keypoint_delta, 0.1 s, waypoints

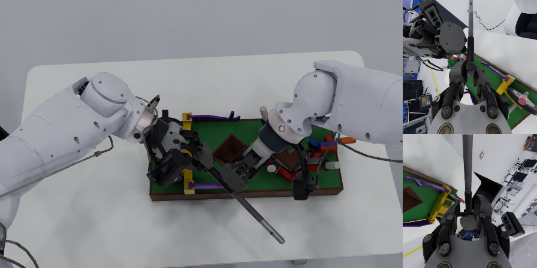R 65 769 233, -58 68 -46, -43 -73 -53, 29. L 12 777 266, 82 45 -35, -58 67 -46, 15. Camera 1019, 0 92 39, 100 0 0

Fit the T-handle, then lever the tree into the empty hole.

R523496535484497518480489516 L489496500509495513492516500
